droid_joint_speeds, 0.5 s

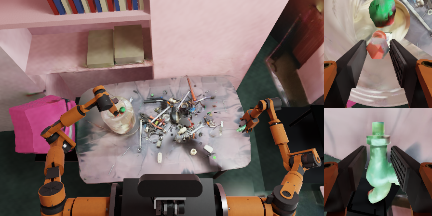R joints 147 -50 -135 -62 57 97 -98, 491 -495 69, -1 -1 -100, 95 31 -1, 33. L joints -136 -69 146 -106 -44 108 -14, 521 287 260, 15 -1 -99, -74 -67 -11, 32. Camera -29 22 1453, 43 0 -90, 0 -100 0

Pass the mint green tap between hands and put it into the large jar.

[-0.01, 0.00, 0.02, 0.00, -0.02, 0.00, -0.01, 1.00, 0.02, -0.02, -0.03, 0.00, 0.02, 0.02, 0.02, 0.36]
